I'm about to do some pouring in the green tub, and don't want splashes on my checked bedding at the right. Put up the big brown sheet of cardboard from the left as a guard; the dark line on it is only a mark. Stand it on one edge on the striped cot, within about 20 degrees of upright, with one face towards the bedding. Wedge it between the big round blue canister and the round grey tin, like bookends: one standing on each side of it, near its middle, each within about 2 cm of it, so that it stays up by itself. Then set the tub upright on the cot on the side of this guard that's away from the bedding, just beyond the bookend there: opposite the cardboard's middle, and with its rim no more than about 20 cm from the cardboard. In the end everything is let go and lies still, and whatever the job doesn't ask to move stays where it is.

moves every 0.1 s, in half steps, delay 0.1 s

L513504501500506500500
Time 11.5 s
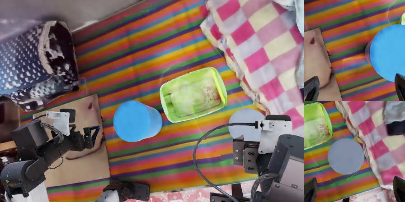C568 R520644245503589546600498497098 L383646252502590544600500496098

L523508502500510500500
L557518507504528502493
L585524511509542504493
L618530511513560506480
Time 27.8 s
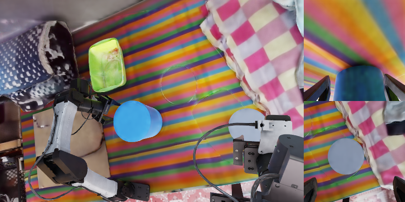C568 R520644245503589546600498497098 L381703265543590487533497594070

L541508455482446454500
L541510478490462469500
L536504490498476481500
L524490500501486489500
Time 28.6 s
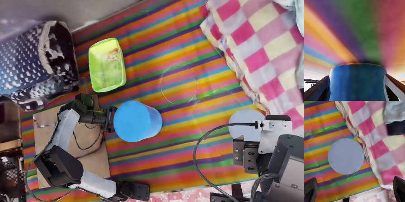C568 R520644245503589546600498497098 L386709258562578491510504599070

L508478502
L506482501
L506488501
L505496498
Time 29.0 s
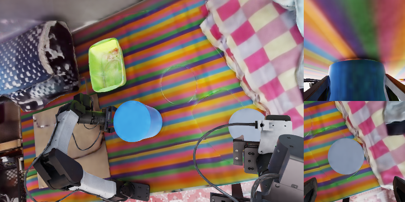C568 R520644245503589546600498497098 L387707259562578494508502600070

L504498497
hold
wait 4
L512500499
L525500498
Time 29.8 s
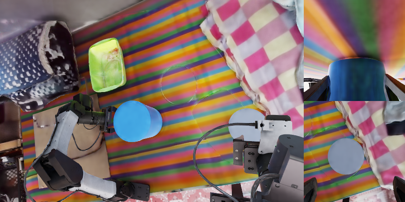C568 R520644245503589546600498497098 L387707258563578494507502600070

L546500497
L558500499
L563500497
L563500497
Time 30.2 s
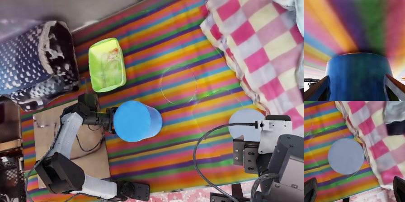C568 R520644245503589546600498497098 L395706257562578494509501600070

L577500496
L593500495
L603500493495496497500
L604498491493494497500
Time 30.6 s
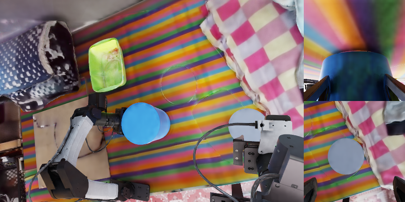C568 R520644245503589546600498497098 L409707257561579494511499599070

L579500493492494498500
L558500494492492498500
L530502497495492497500
L516502499495494497500
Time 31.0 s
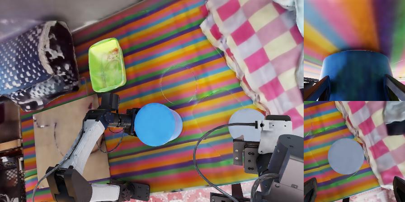C568 R520644245503589546600498497098 L419706255561579493509501600070

L509502500
L508502502
L508502502
L508502502
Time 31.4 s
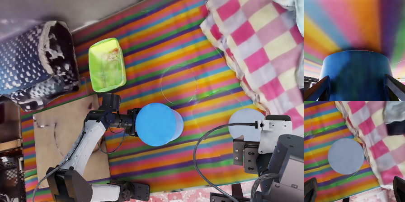C568 R520644245503589546600498497098 L419706255561579493507503600070

L505502503
L504502502
L501502503
L501502503
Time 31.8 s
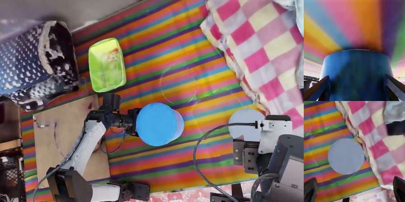C568 R520644245503589546600498497098 L420706255562578493507503600070

hold
hold
hold
hold
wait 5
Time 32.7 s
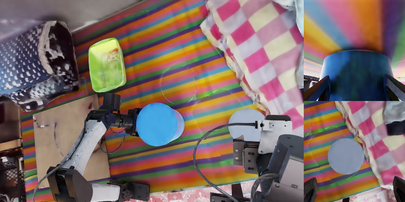C568 R520644245503589546600498497098 L420707255562578493507503600070

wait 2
R504506500498506504500 L488496503
R506510501494512508500 L476492504
R517528501487526518495 L442482501
R525542503480542528495 L409476497501500503500
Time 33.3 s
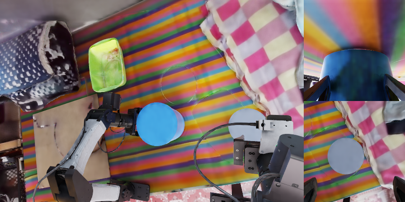C568 R521646245503590543600500493096 L418705255562578492508504600070

R533558505474558541484 L379480476505500504500
R537570506472568551486 L363490453506504507500
R540578508470574554480 L358498427506506511500
R540586508469578556486 L357500413508510515500
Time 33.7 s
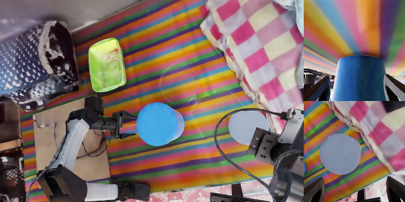C568 R529656246496596528590516460073 L398702250564577493502508600070

R539594507467580557487 L361500401509510519490
R536600508467580557493 L361500395508510521490
R525594507467580557500 L361500391505510522490
R516588508467582557500 L363500387501510522494
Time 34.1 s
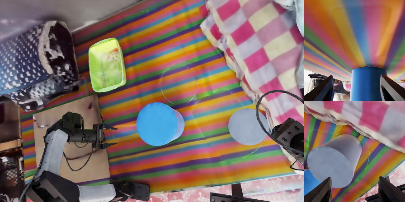C568 R537672246478596514560525424061 L375701237559580497498505600058

R506576507467582555500 L366498386500510524491
R499572506467582555500 L364494390499510526494
R493570506465582556500 L362494389498510523491
R489572508463582555500 L364498385494510522494
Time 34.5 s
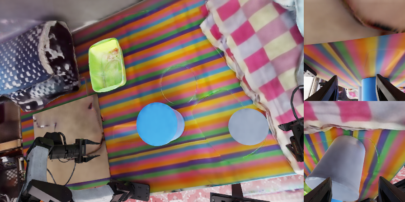C568 R539684246458590510518519404061 L353700222551586501493503600047

R481580509465574552500 L368506381491510518494
R473584510467566546500 L373506381490508517500
R471568506475548535500 L374506379491506520500
R472550502483532523500 L375506380492504521500
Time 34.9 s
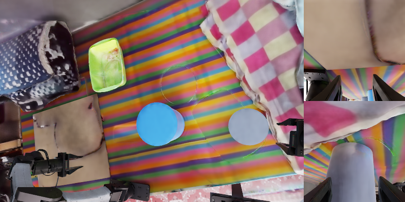C568 R537698247443581512484503401061 L330701206542591502490503599041

R481526502491518514500 L377502380492500527500
R487512500495512511500 L375500384491498533500
R490506502497508507500 L377498385490492540500
R493508501497506507500 L381496387489490541500
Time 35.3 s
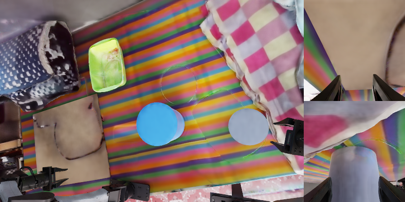C568 R536700247441580513477500403061 L308701190524597504483500599041

R493508501497504505500 L405510402490490535500
R494508499497504505500 L428524418489490528500
R494508499 L464534445491494515500
R496506500 L492540461491496505500
